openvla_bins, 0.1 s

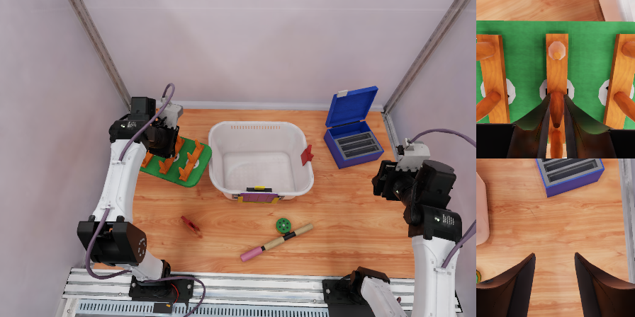R 413 63 781, 6 -41 91, 100 5 -4, 44. L -214 -21 876, 23 2 97, 93 29 -22, 13. Camera 970, -1 -51 -86

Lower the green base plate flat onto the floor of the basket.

128 128 128 128 128 128 131 136 125 126 129 127 126 0
